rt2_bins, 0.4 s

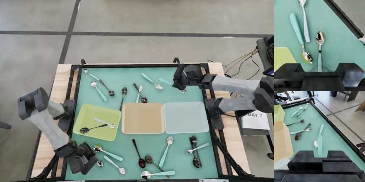R 171 -219 84, 35 65 -67, 87 -49 -1, 9. L -207 318 17, -3 -27 -96, -74 66 -16, 37. Camera -297 19 1019, 42 0 -91, -1 -100 -1

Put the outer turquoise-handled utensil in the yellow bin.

0 120 144 136 128 128 129 255 128 128 129 128 129 128 255
